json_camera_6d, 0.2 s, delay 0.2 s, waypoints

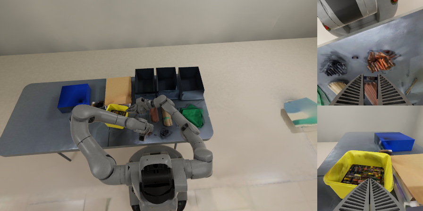R -261 46 1422, -89 24 39, 2 -83 55, 0. L -76 186 1359, 11 18 98, -97 -21 15, 29. Camera 1325, -1 -56 -83
{"right": {"position": [-0.261, 0.046, 1.422], "rotation": [-0.458, -0.498, -0.736, 0.017, -0.833, 0.553], "gripper": 0.000}, "left": {"position": [-0.076, 0.186, 1.359], "rotation": [-0.233, 0.960, -0.155, -0.966, -0.211, 0.147], "gripper": 0.029}}

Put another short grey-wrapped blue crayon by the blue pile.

{"right": {"position": [-0.261, 0.046, 1.421], "rotation": [-0.457, -0.496, -0.738, 0.014, -0.834, 0.552], "gripper": 0.000}, "left": {"position": [-0.050, 0.199, 1.373], "rotation": [-0.229, 0.958, -0.171, -0.967, -0.204, 0.152], "gripper": 0.023}}
